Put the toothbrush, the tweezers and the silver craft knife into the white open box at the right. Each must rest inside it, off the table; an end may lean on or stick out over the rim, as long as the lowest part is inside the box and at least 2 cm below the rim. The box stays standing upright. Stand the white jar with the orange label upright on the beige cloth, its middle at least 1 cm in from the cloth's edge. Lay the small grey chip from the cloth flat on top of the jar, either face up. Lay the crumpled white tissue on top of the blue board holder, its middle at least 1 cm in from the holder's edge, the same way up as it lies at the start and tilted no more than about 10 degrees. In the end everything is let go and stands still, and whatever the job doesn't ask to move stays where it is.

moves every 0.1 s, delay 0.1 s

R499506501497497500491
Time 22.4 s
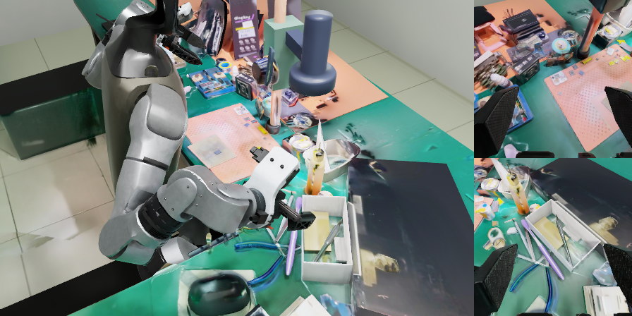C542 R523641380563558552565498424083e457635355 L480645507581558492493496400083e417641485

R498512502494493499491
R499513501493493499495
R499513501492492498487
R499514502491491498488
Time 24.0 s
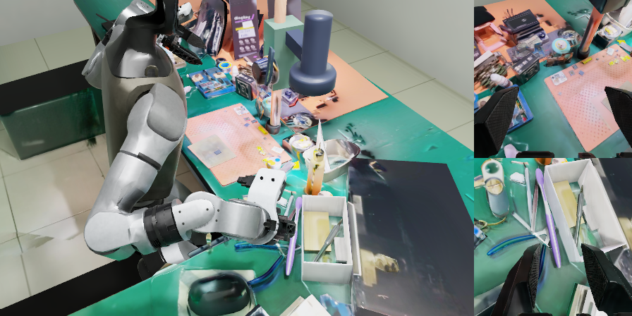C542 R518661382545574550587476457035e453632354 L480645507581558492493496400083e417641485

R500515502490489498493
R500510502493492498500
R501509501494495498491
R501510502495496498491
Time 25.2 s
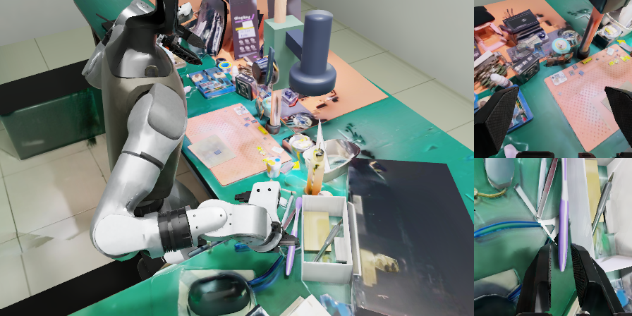C542 R518674384538582543592469477017e455632353 L480645507581558492493496400083e417641485

R504503500
R504503501
R504503501
R504503502498499499500
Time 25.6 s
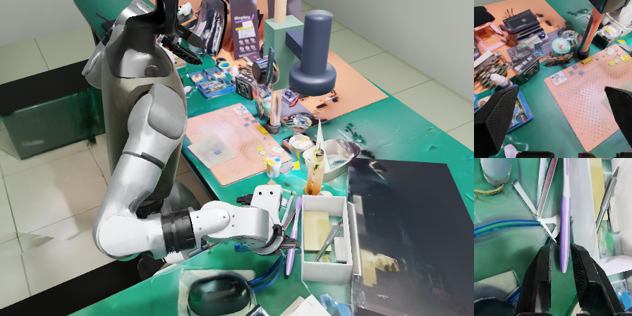C542 R518676383537583542592470477017e456632353 L480645507581558492493496400083e417641485

R505503501
R505503501
R504503501
R504502501498500498500
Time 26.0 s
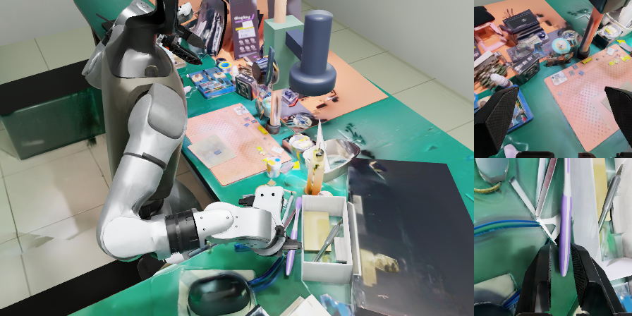C542 R519678384537584541593470477017e458633353 L480645507581558492493496400083e417641485

R504502501
R504502501
R504500502
R503499501
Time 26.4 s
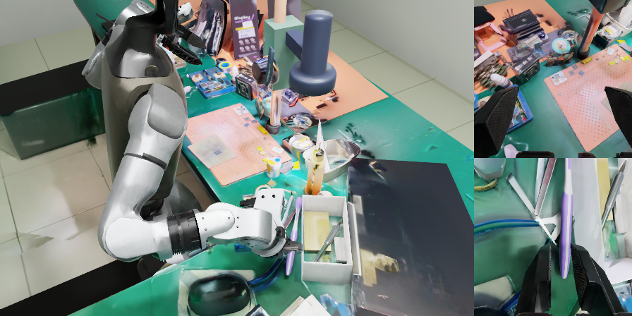C542 R519679384537584539593470477017e458634354 L480645507581558492493496400083e417641485

R503498502
R503498501
R503497501
R503497501
R503497501
R502498501
R501498501
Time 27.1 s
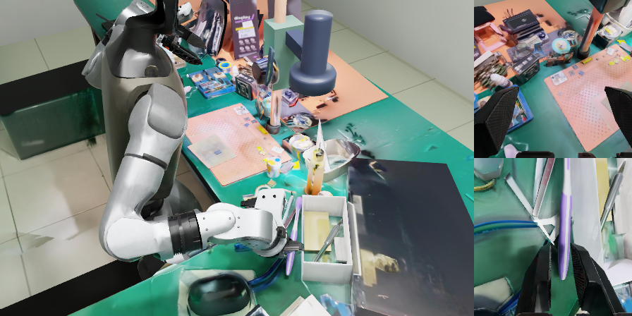C542 R520679384538584539592469478017e458634354 L480645507581558492493496400083e417641485

hold
hold
hold
hold
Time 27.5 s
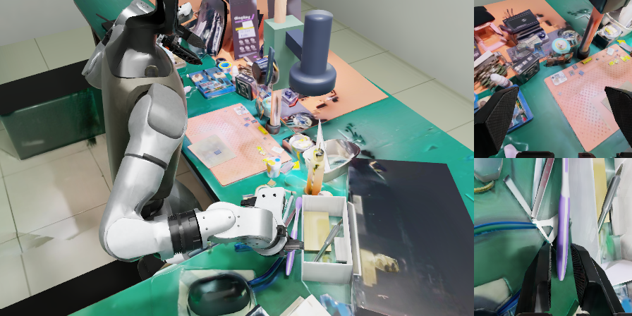C542 R520679384538584539592468478017e458634354 L480645507581558492493496400083e417641485

R502503498
R504506498500501501500
R505509498
R504511499
R503513500
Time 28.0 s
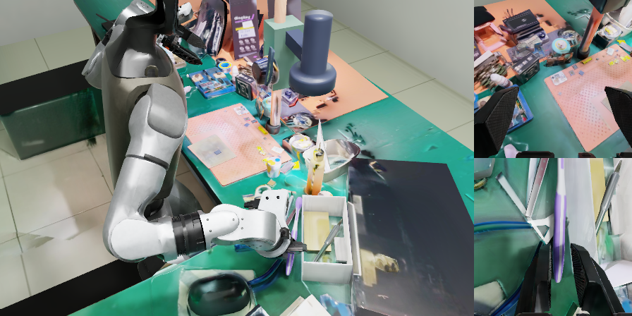C542 R522681384539584539592468477017e460635354 L480645507581558492493496400083e417641485

R503513502
R502511502
R500509502
R499505501500500500492
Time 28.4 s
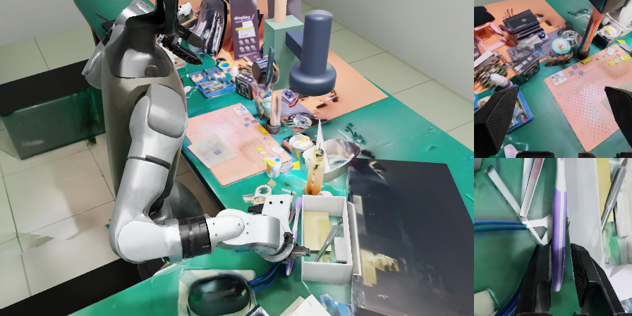C542 R523684384539584539592468477017e461636354 L480645507581558492493496400083e417641485

R499504501500500501493
R499503500501500501491
R498502500501500501495
R498502500501500501491
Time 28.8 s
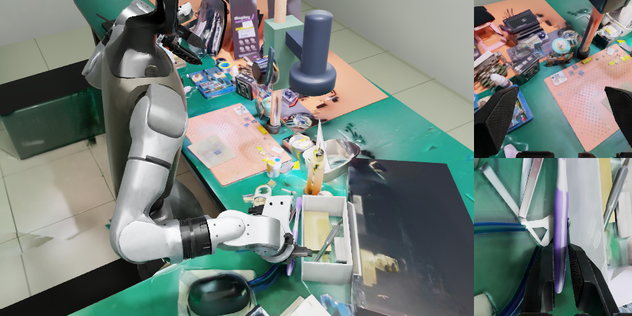C542 R524685384539584539592468478012e462636355 L480645507581558492493496400083e417641485

R498502500500501501495
R499501500500501501495
R498495499500500501495
R498489499
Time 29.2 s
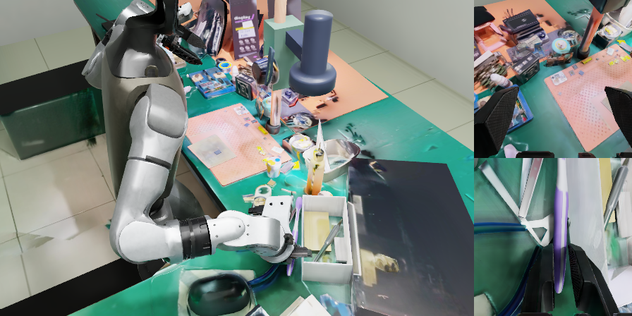C542 R523685384539584539592468477012e462636355 L480645507581558492493496400083e417641485

R499484499
R500481500
R500480499
R500484500
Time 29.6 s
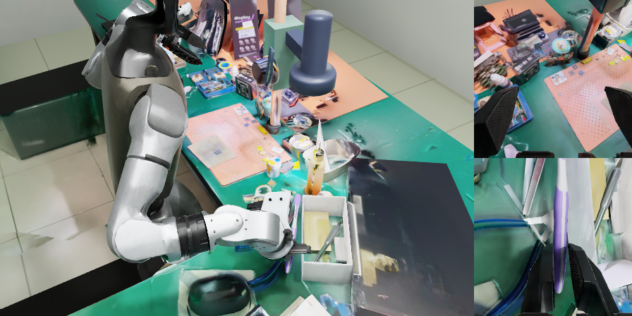C542 R522680383538584538592469477012e461635354 L480645507581558492493496400083e417641485

R500485500
R500483500
R500481499
R500481499
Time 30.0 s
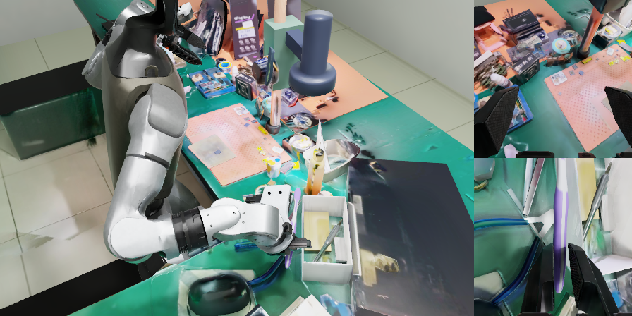C542 R522675382538584538592469477012e460633353 L480645507581558492493496400083e417641485

R500484499
R500489500
R501494501
R501497501
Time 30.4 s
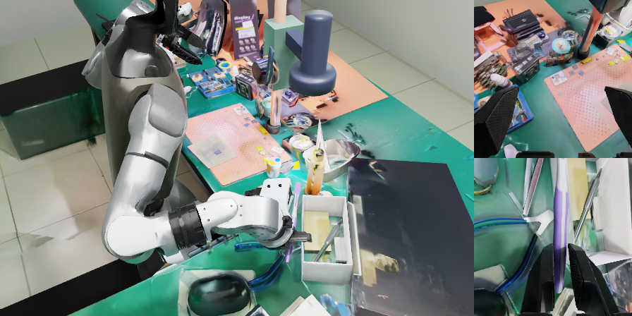C542 R522671382538584539592469477012e460631352 L480645507581558492493496400083e417641485

R501498501
R500498501
R500498501
R501498501
hold
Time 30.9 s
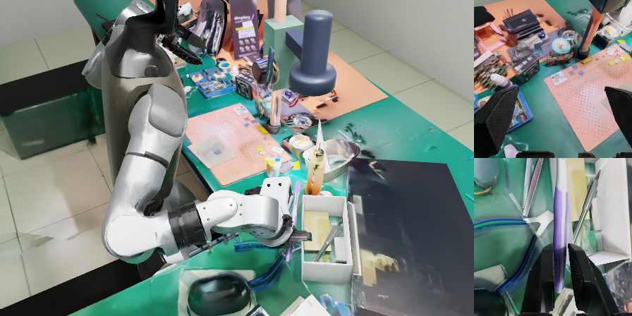C542 R522670382538584539592468477012e460631352 L480645507581558492493496400083e417641485

hold
hold
R505500497
R511500495500498501490
R514500493501498502490
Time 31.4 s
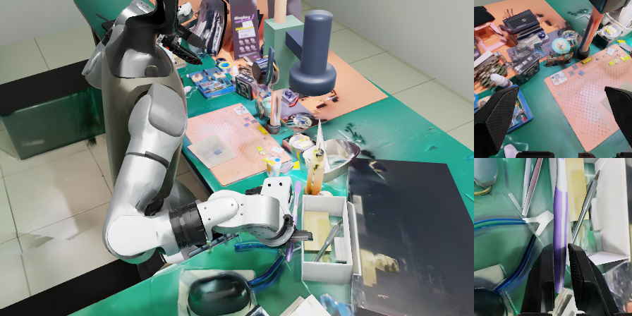C542 R523670382538584539592468478012e461631352 L480645507581558492493496400083e417641485

R514502493501497503490
R513502493501498504490
R508502495500498503490
R508502495
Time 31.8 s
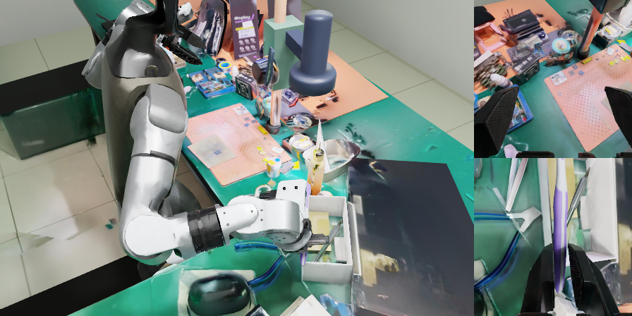C542 R528670379535585541594471481012e467630351 L480645507581558492493496400083e417641485

R511502495501498502490
R515501494501497502490
R514501493501497503490
R513502493500497503490
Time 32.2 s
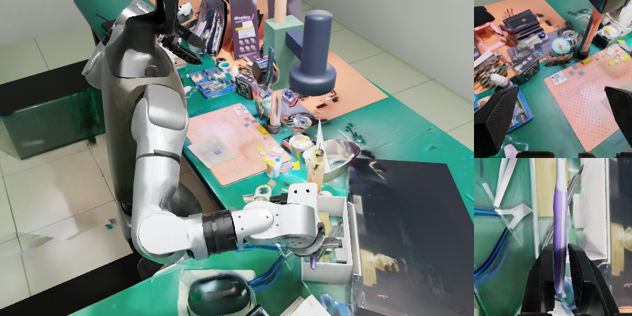C542 R532670378532585542595473484012e473630351 L480645507581558492493496400083e417641485

R513502493500498503490
R512502494500498503490
R510501494501498503490
R509502495500498502490e513491500
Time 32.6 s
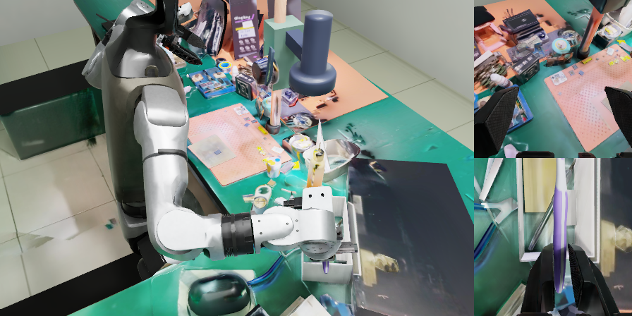C542 R536670376528586543596475487012e479629352 L480645507581558492493496400083e417641485

R508502496498498502490e512490500
R509502497
R509501499499499501490
R508501497498499501490
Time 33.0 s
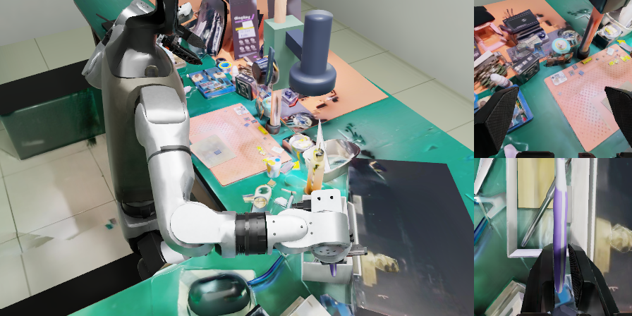C542 R539671375525587543597478489012e483627352 L480645507581558492493496400083e417641485

R507501496497499501490
R506502495497499501490
R505501496
R504501498494500501490e505490499
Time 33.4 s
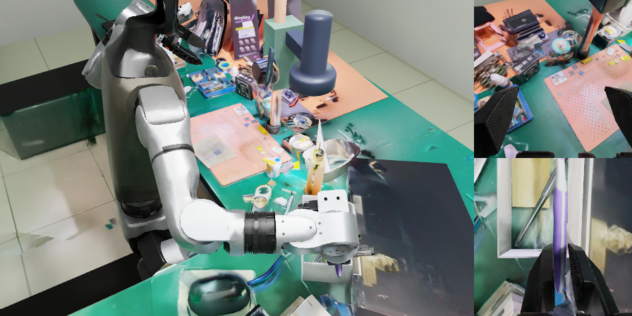C542 R541671374523588543597479491012e486626353 L480645507581558492493496400082e417641485

R503502499490500501490e505488498
R503502502491500500490
R503503504492500500490
R504502501491500500490
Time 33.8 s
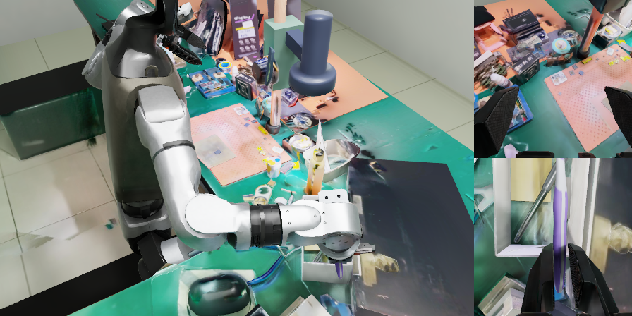C542 R541673374521592534598480493012e487624353 L480645507581558492493496400082e417641485

R504502500489500499490
R503502499491501499490
R503502500491501499490
R503503501491500500490
